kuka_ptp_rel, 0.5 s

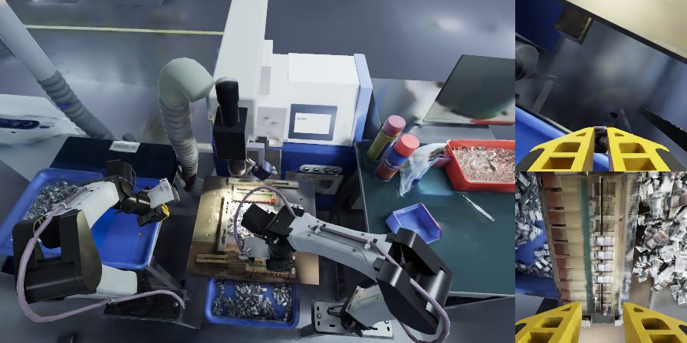R joints 57 87 53 -57 1 -33, 130 -76 103, 0 -1 -100, 100 1 0, 27. L joints 16 84 43 -42 26 77, 256 281 93, 24 -39 -89, -88 -47 -3, 7. Camera -85 -30 872, 55 3 -84, 7 -100 1

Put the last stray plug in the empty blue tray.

R: GRIP(27.3)
L: PTP_REL {A1 13.65, A2 0.77, A3 -1.18, A4 -4.31, A5 -6.24, A6 14.35}
L: GRIP(3.4)
